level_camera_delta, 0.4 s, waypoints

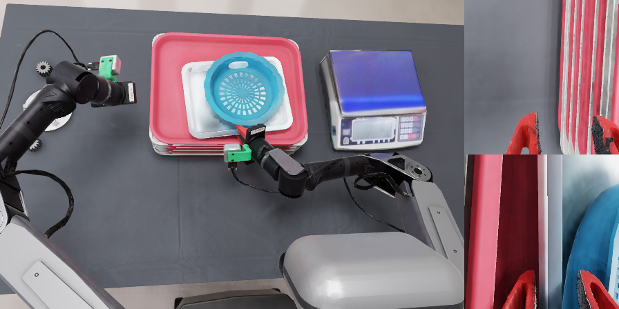R 134 863 317, -45 55 70, -9 -81 58, 18. L -168 828 377, 25 92 31, 96 -27 3, 25. Camera 1010, 12 95 28, 99 -13 0

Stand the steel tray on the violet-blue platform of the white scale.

R500496499500500500482 L499500499499500500499
